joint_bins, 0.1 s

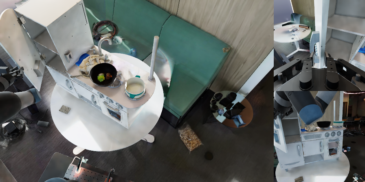R joints -132 -52 105 -202 -117 15, 477 565 619, 85 27 -45, 30 -95 0, 26. Camera 52 -321 1535, 49 18 -85, 35 -94 0

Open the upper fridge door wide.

131 129 124 132 124 130 78
